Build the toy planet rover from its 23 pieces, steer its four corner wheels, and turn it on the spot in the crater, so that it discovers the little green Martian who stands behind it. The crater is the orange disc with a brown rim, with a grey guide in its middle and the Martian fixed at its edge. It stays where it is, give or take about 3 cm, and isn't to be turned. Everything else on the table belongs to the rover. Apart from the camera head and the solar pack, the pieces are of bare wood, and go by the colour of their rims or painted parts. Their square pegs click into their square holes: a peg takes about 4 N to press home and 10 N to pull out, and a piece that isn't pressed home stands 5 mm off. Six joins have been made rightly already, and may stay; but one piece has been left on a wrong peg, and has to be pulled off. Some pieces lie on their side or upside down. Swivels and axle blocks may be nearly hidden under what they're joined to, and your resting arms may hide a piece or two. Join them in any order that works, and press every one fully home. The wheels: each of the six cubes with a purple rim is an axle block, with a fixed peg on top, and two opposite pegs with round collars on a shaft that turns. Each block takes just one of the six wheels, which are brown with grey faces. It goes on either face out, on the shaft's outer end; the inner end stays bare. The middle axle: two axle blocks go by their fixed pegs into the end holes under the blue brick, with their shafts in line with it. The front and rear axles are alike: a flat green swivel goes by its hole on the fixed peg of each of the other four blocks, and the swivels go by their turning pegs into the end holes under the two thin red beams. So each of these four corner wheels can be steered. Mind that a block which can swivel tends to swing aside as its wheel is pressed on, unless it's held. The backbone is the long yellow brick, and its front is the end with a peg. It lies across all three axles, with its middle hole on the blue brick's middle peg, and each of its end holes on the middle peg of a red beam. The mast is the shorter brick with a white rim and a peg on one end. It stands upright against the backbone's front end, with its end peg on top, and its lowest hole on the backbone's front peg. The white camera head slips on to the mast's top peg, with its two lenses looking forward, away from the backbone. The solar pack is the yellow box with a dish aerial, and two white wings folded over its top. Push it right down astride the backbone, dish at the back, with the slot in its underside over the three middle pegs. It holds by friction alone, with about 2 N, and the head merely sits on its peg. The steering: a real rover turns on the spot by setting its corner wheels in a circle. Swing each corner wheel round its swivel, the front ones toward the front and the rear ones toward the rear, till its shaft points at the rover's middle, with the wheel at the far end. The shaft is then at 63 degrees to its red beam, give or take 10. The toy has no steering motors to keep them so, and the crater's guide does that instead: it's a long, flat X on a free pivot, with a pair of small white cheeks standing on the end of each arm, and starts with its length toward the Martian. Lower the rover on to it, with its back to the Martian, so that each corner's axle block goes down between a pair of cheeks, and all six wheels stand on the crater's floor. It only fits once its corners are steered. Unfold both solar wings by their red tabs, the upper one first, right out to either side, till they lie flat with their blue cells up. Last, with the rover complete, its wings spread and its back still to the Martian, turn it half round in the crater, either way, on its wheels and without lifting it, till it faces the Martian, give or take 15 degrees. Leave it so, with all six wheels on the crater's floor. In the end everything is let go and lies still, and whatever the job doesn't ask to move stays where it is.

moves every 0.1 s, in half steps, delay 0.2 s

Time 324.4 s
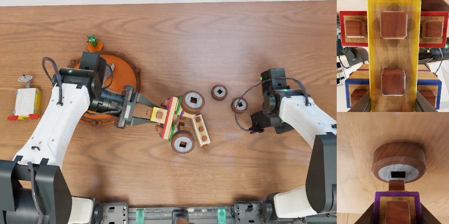C571 R588706315556582512478501597031 L487665303592539490523470593031

R502504501
hold
hold
hold
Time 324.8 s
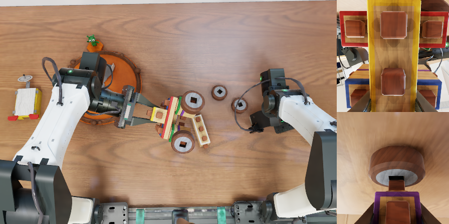C571 R588707315556582511478502598031 L487665303592539490523470593031

hold
R497502500
R497502500
R497506500
R497508500
R497508500
R497506500
R497504500
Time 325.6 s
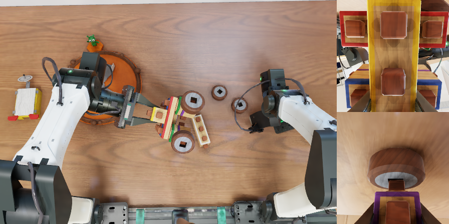C571 R588708315556582511478502597031 L487665303592539490523470593031

hold
hold
hold
hold
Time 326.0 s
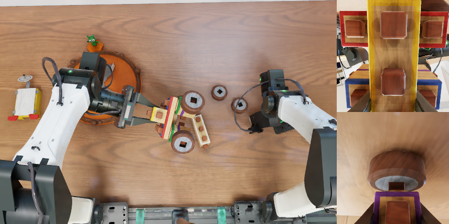C571 R588708315556582511478502597031 L487665303592539490523470593031

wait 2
R497504500
R498508499
R497512495498500503490
R493514492495500506490
R490518490494500508490
R487522487493498509490
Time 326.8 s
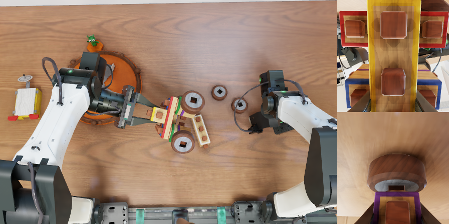C571 R588709315556582511478502597031 L487665303592539490523470593031

R486528486491498511490
R484532482490498513490
R482534481490498513490
R480536477489498514490
R479538475488498516490
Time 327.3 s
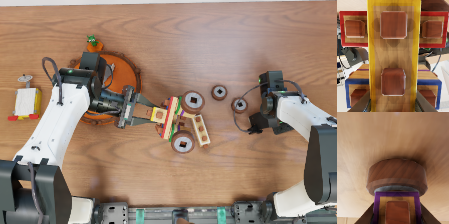C571 R588710315556582511478502597031 L487665303592539490523470593031

R477542474488498516490
R477540474488498516490
R477540474486498517490
R477540474488498518490
R477540474488498518490
R477540474486498517490
R477540474486498517490
R477540474486498517490
R477540474486498517490
R481534479489498514490
R484528482490500513490
R489518488494500508490
R494506495496500505490
R497488498498500503490
R499470502499498502490
R497450508502506504490
R495432516507516508490
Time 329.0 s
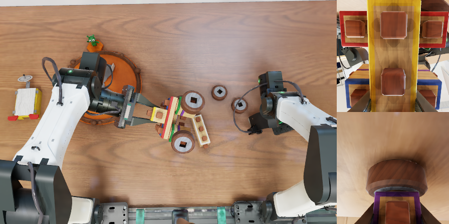C571 R588710314556582509478504597031 L487665303592539490523470593031

R494432533517542514490
R493446541522564517490
R494472536521590519490
R493498528518606519490
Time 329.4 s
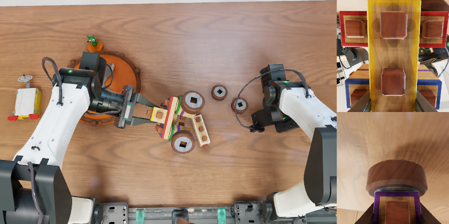C571 R588702314555584499491508599031 L487665303592539490523470593031

R491506524516616512490
R489504524516620505490
R485502522514622496490
R486502517510622490490
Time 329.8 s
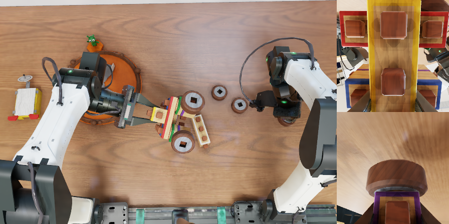C571 R588702315544585471541510591031 L487665303592539490523470593031

R486508514507612485490
R486514512505600484490
R486524512506574487490
R487532510506552492490
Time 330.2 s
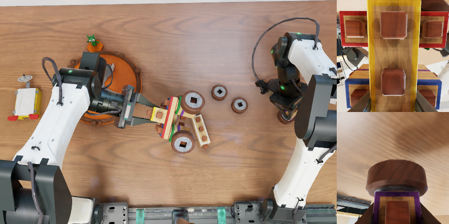C571 R587704316529581449582506556031 L487665303592539490523470593031

R488530508505532497490
R493526509506520499490
R494516511506514502490
R495506506505510504490
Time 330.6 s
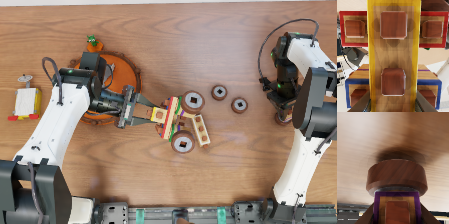C571 R586709316524580445591501541031 L487665303592539490523470593031

R495502503503508502490
R495502503503508502490
R495500503502508504490
R495500503502506504490
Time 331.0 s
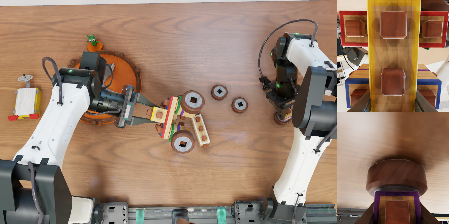C571 R586710316523580445592501540031 L487665303592539490523470593031

R498500503502506504490
R498500503
R499498504
R499498504
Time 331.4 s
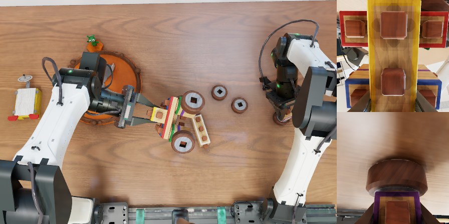C571 R586710316520581445593502537031 L487665303592539490523470593031

R499498504
hold
hold
hold
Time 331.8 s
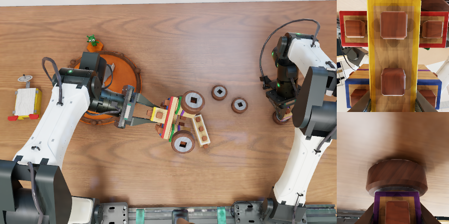C571 R585710317520582446593502536031 L487665303592539490523470593031

hold
R501504498
R501510498
R501508498
R501508498
R501508498
R501508498
R501508498
R501508498
R501508498
R501506498
R500506497
R500504497
R501504496
R501504496
R501504496
R501504496
R500504497
R500504497
R500502497
R501502498
R500500500
R500498500
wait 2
R500500503502500501524
R500500503502500501524
R500500503500500500520
R499492502
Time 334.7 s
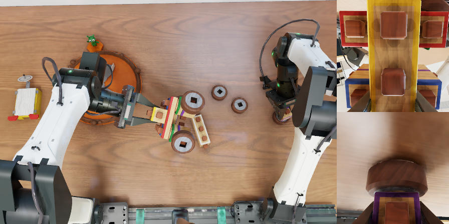C571 R585712317520581445593502536053 L487665303592539490523470593031

R500488503
R499490504
R496476512
R494464521
R490432528515498497508
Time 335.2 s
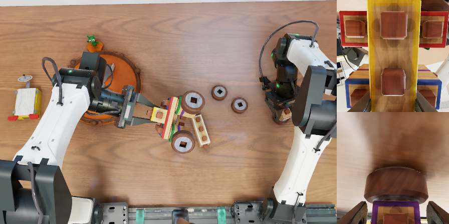C571 R585711316519580444593503536053 L487665303592539490523470593031

R485408529522498495507
R481366505537500491511
R478334495557498486508
R476330466563500488511
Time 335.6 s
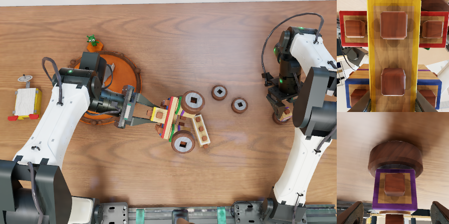C571 R585701318520583448593500536064 L487665303592539490523470593031

R478352444560502489507
R484420446554510509500
R485472458550516530500
R484520482551518558500
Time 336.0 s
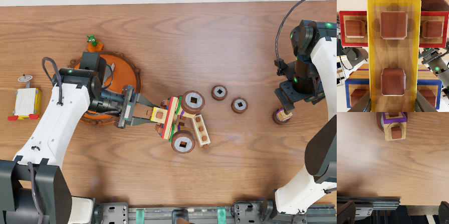C571 R582675311524595480593483532075 L487665303592539490523470593031

R483542499556514578500
R480536515571504581500
R475518521583494579500
R479486524599486565500
